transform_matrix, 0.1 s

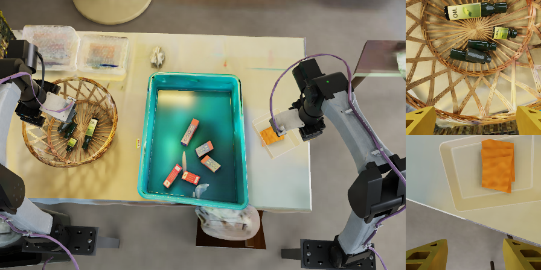R 343 -271 135, -4 1 -100, 93 37 -4, 43. L 340 433 181, 5 4 -100, -96 28 -4, 63. Camera -7 -13 1116, 30 2 -95, 6 -100 0
right matrix: -0.373 0.927 -0.043 0.343 0.927 0.374 0.009 -0.271 0.025 -0.037 -0.999 0.135; gripper: 0.043
left matrix: -0.279 -0.959 0.047 0.340 -0.959 0.280 0.035 0.433 -0.047 -0.035 -0.998 0.181; gripper: 0.063

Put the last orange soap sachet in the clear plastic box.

right matrix: -0.377 0.926 -0.022 0.338 0.926 0.377 0.014 -0.272 0.021 -0.015 -1.000 0.154; gripper: 0.042
left matrix: -0.279 -0.959 0.049 0.340 -0.959 0.280 0.035 0.433 -0.048 -0.037 -0.998 0.181
